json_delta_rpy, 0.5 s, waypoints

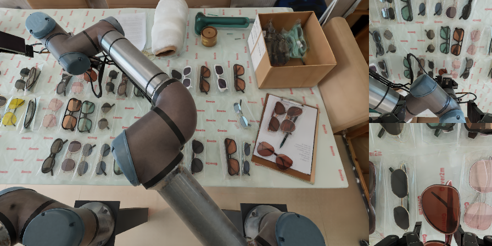R 627 399 72, 27 -1 -96, 5 100 0, 49. L 369 353 445, 51 -3 -86, 3 100 -2, 88. Camera 73 -30 754, 39 2 -92, 2 -100 -2

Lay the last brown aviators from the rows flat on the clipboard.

{"right": {"position": {"x": 85.2, "y": -155.7, "z": 57.9}, "rotation": {"roll": -0.5, "pitch": 1.4, "yaw": -2.0}, "grip": 0.10}}
